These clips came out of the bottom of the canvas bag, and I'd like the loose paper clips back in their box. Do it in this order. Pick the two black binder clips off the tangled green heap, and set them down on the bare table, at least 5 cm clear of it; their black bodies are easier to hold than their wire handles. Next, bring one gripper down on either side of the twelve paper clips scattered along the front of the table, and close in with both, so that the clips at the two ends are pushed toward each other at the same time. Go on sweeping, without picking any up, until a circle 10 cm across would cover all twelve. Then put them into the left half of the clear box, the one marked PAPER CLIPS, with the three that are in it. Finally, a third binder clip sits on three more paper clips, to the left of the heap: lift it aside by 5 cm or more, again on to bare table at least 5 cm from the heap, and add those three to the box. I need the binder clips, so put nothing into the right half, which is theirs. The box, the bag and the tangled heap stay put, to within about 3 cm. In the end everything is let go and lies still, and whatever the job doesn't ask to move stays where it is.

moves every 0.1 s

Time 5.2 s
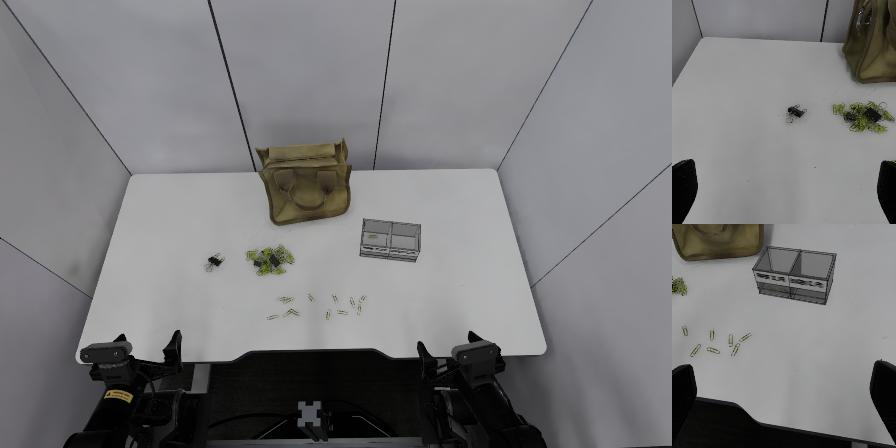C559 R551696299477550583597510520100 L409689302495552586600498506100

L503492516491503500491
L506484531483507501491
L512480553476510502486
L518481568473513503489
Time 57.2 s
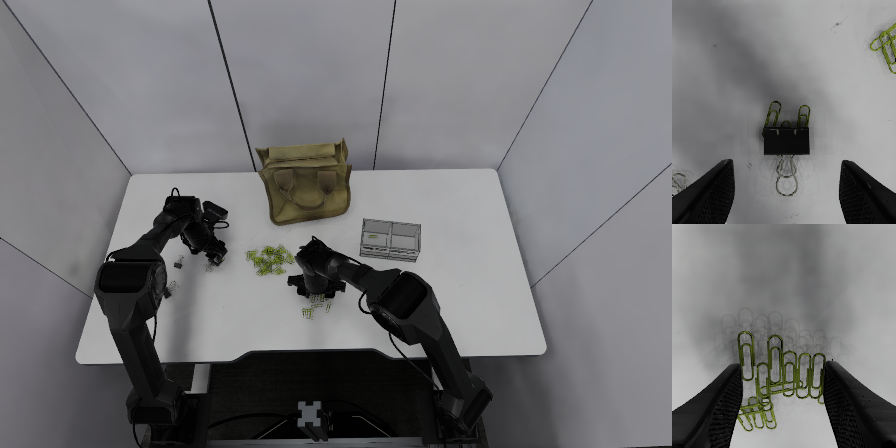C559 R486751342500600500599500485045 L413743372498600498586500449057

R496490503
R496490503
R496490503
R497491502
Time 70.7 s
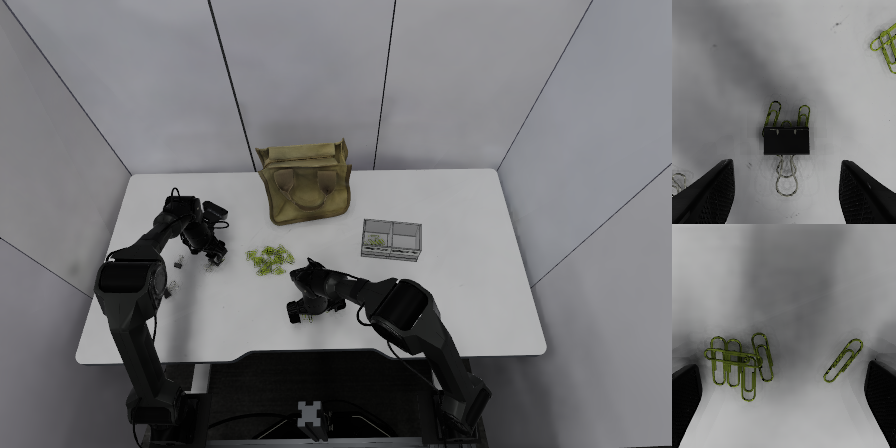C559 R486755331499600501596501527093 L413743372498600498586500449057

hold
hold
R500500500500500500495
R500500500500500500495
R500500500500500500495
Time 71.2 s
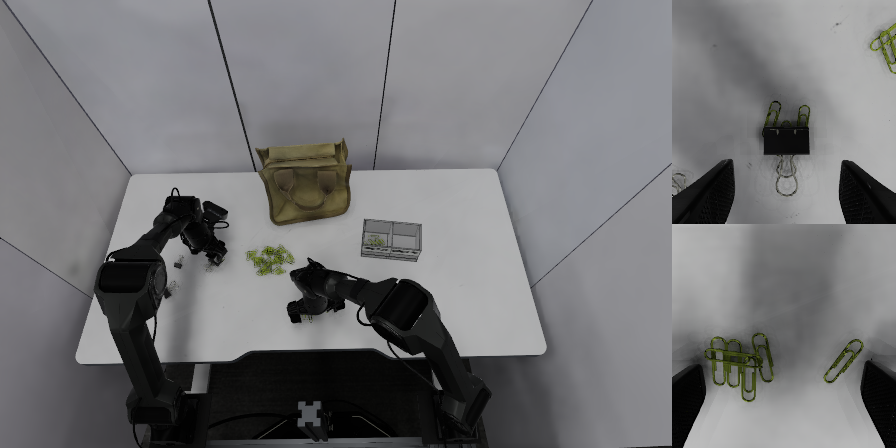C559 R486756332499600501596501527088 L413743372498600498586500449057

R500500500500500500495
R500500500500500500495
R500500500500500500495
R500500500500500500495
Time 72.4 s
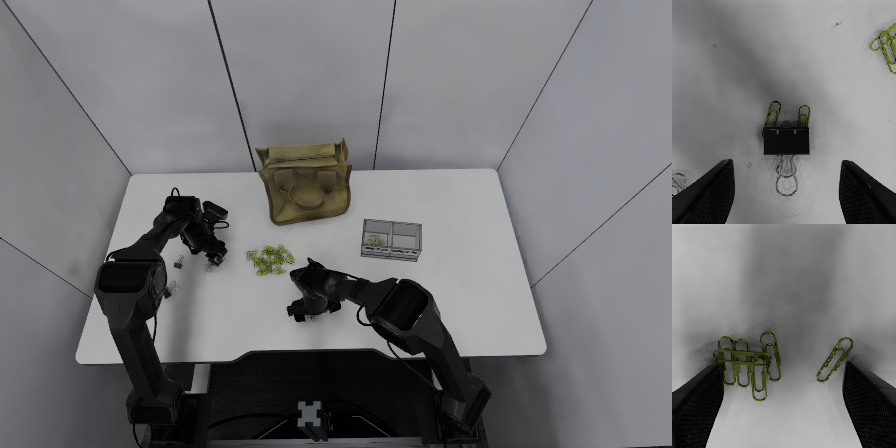C559 R486756332499600501596501527067 L413743372498600498586500449057

R500500500500500500495
R500500500500500500495
R500500500500500500495
R500500500500500500495
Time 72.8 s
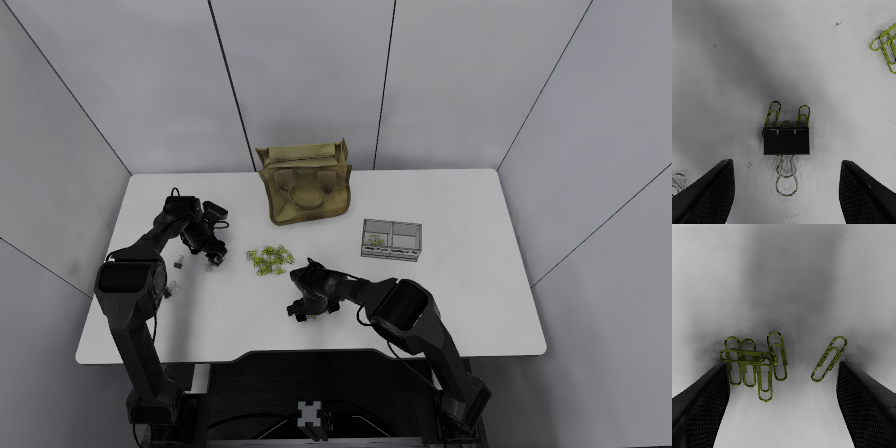C559 R486756332498600501596501527060 L413743372498600498586500449057

R500500500500500500495
R500500500500500500495
R500500500500500500495
R500500500500500500495
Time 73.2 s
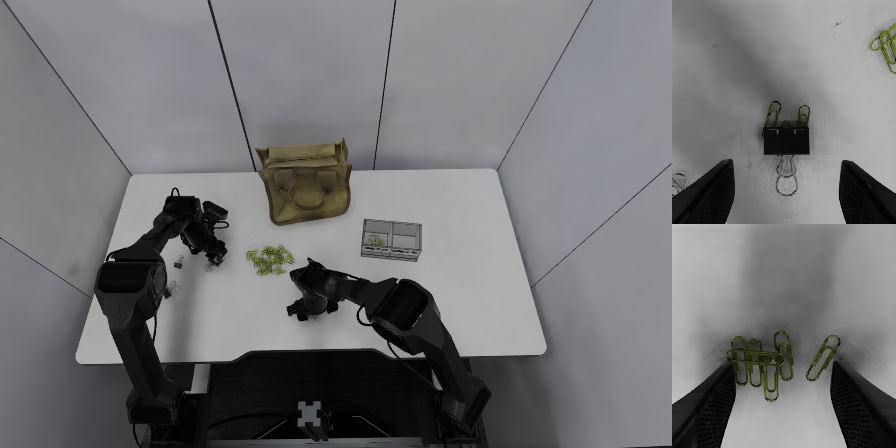C559 R486755332498600501596501527053 L413743372498600498586500449057

R500500500500500500495
R500500500500500500495
R500500500500500500495
R500500500500500500495
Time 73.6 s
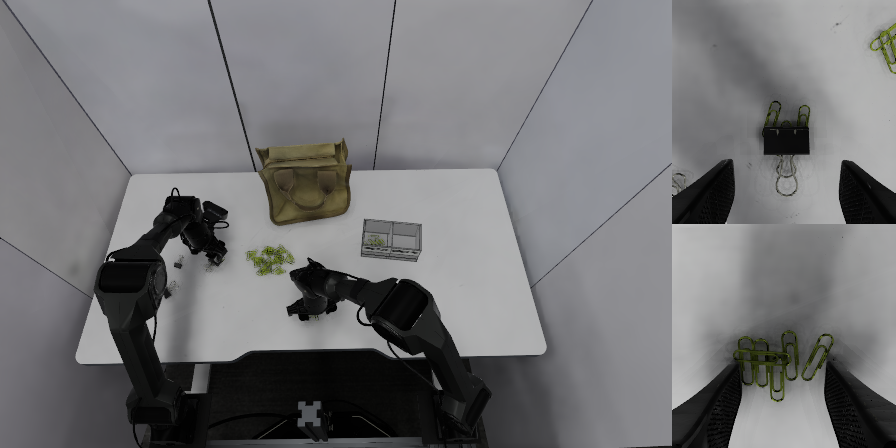C559 R486755332498600501596501527046 L413743372498600498586500449057

R500500500500500500495
R500500500500500500495
R500500500500500499495
R500500500500500500495
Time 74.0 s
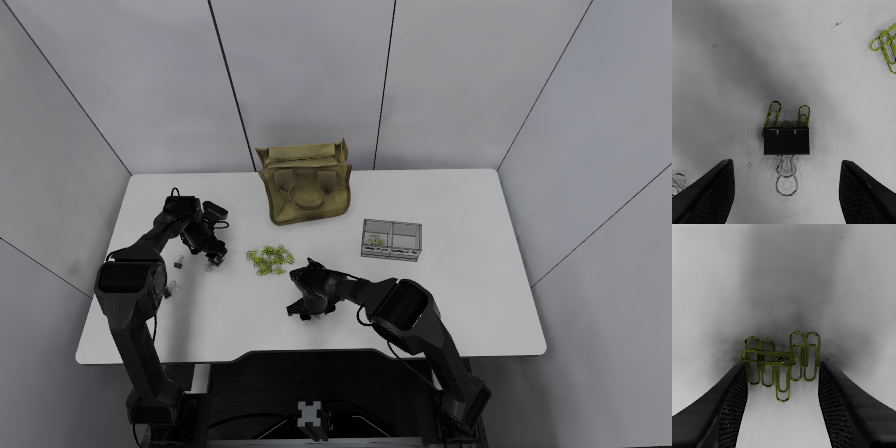C559 R486755332498600501596501527039 L413743372498600498586500449057

R500500500500500500495
R500500500500500500495
R500500499500500500495
R500500499500500500495
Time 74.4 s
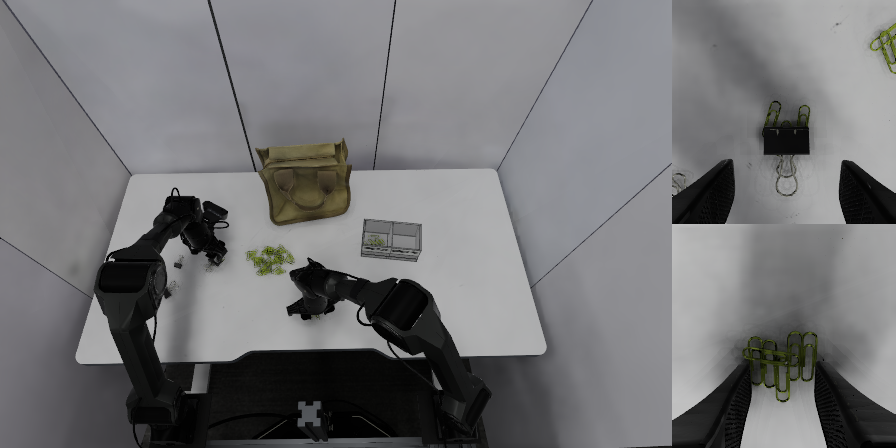C559 R486755332498600501596501527036 L413743372498600498586500449057

R500500499500500500495
R500500499500500500495
R500500499500500500495
R500491499500500500509
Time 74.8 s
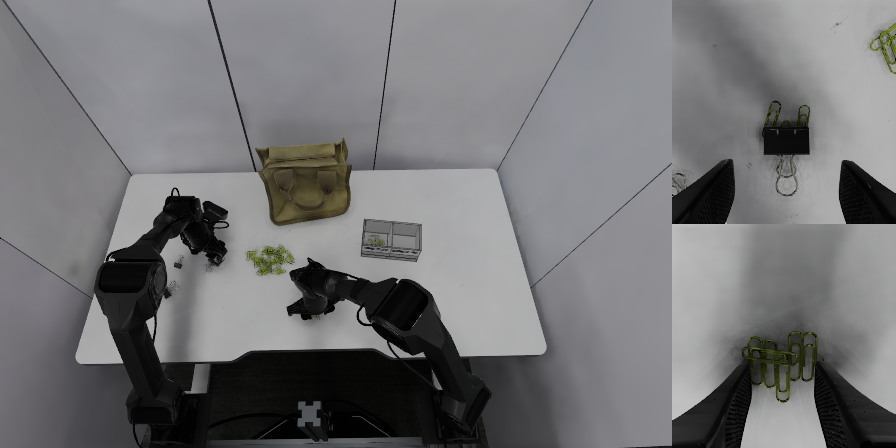C559 R486755332498600501596501527035 L413743372498600498586500449057

R500481499
R500477500
R499474500
R498479501
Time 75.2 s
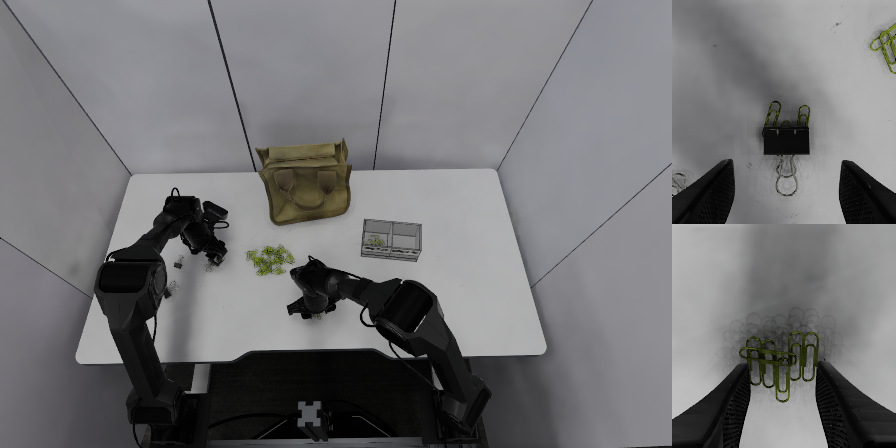C559 R486752331499600501596500527037 L413743372498600498586500449057

R497485502
R497489502501500501509
R496490502
R496490502
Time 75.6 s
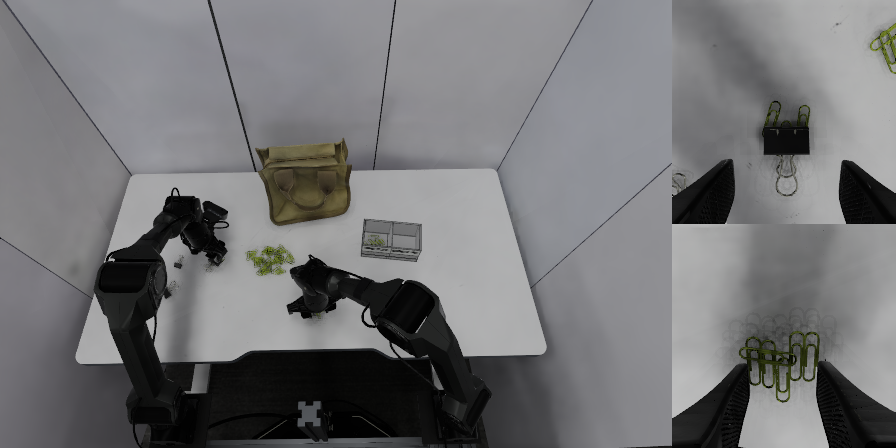C559 R486750331499600501596500527038 L413743372498600498586500449057

R496490502
R497492502
R499495501
R500498500
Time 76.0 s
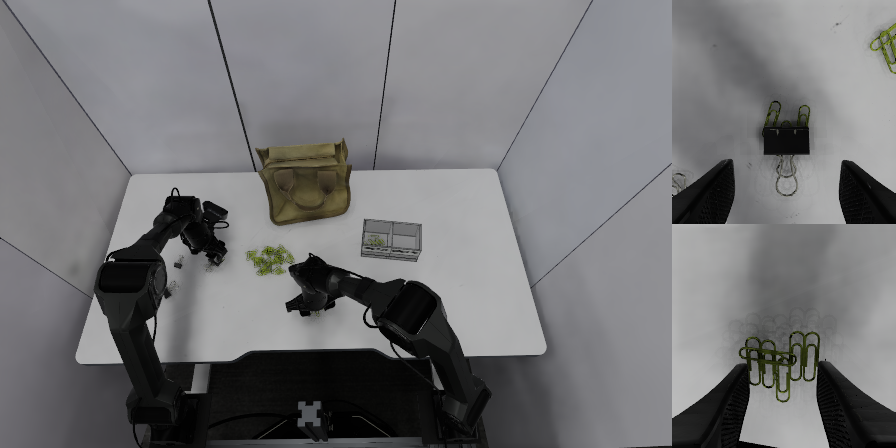C559 R486748332498600501596501527038 L413743372498600498586500449057

hold
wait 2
R511493513500497500500
R521485525500495500500
R531478537500492500500
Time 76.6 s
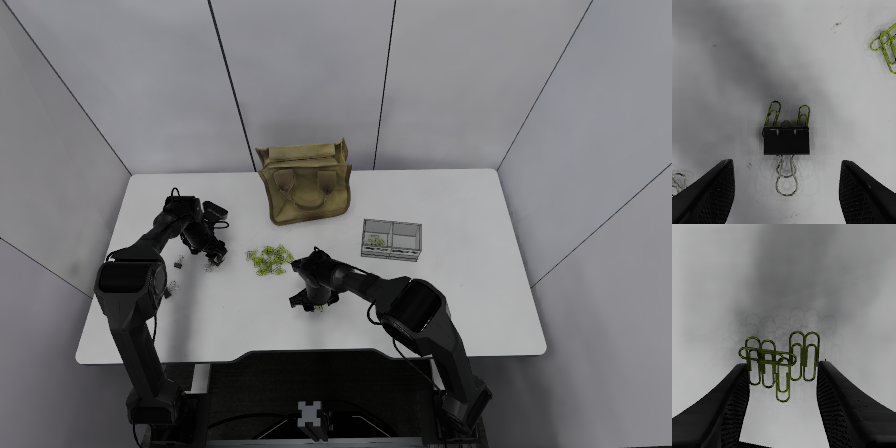C559 R489746336498600501595501530038 L413743372498600498586500449057

R536475544500491500500
R538474545500490499500
R539474544500489499500
R539477543500489499500
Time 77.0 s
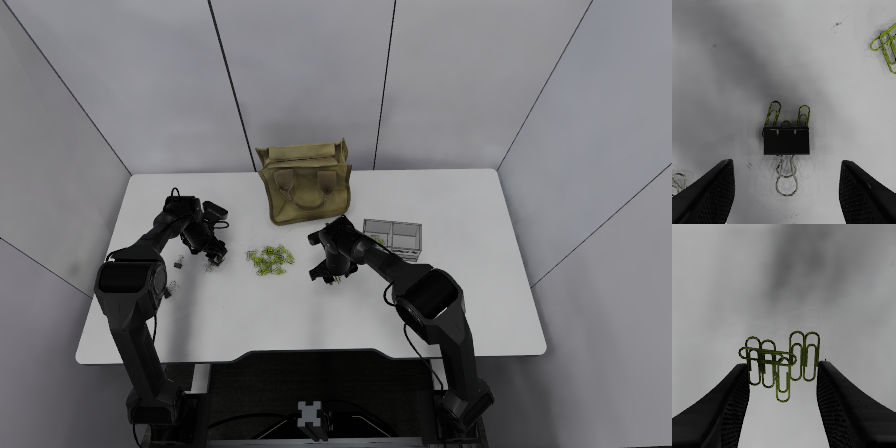C559 R501737352498600501592501540038 L413743372498600498586500449057

R539480544500489500500
R537486542502489500500
R535494540503490500500
R534501538504490500500
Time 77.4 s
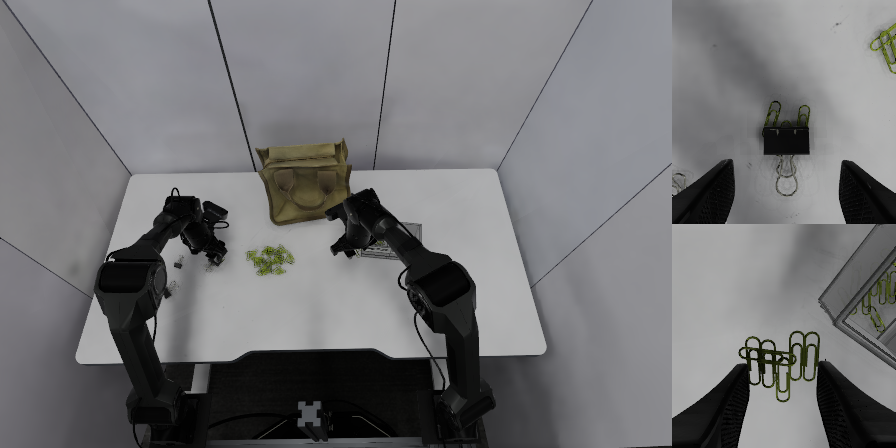C559 R513730366496600505587500550038 L413743372498600498586500449057

R533503539505490500500
R533504540505490500500
R533504541506489500500
R527517534501491499500
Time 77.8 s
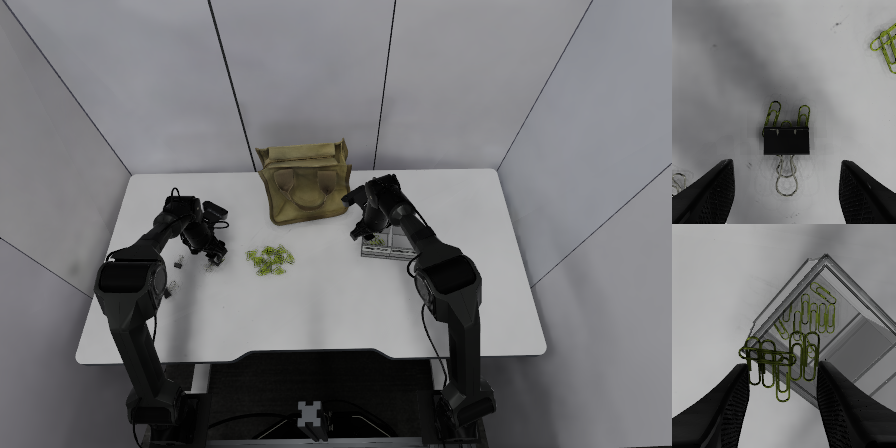C559 R524730379495599510581498558038 L413743372498600498586500449057

R521530527496493498500
R511540515492496498500
R505544504489498497500
R501539499492499498500
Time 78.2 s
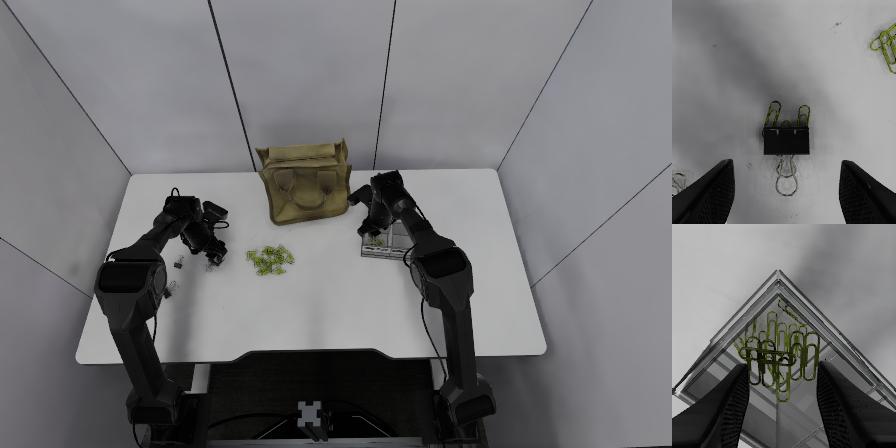C559 R528740384498600504578499562038 L413743372498600498586500449057

R500534499495499500500
R500522500
R500514501
R500510501
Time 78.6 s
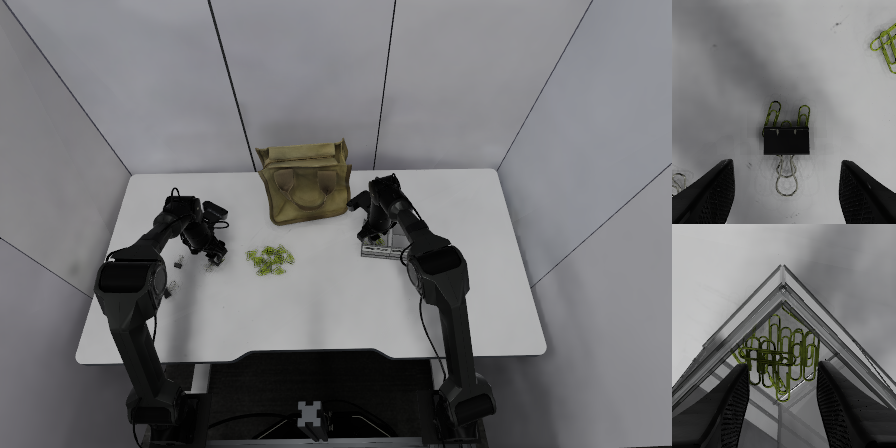C559 R528745384499600500578501563038 L413743372498600498586500449057

R500509501
R500509501
R500509501
R500508500
R500505500
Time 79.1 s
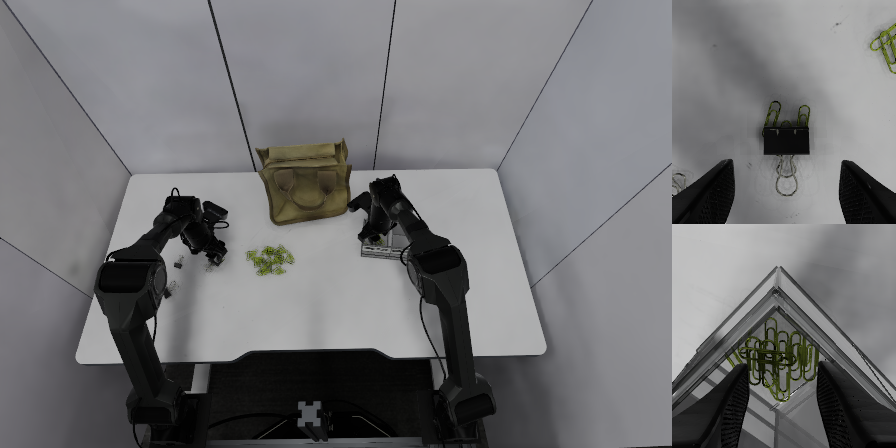C559 R529747384499600500578501563038 L413743372498600498586500449057

R499502500
hold
hold
hold
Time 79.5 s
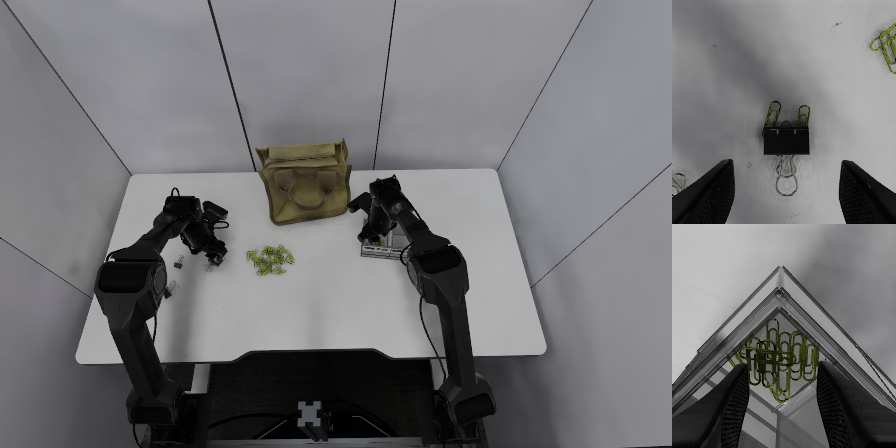C559 R529747384498600500578501563038 L413743372498600498586500449057

R500500500501500500514 L500510500500499500495
R500500500501500500506 L499521500500498500495
R500483501504500501500 L499525500499498500495
R500469500506500501500 L499528501499498500495
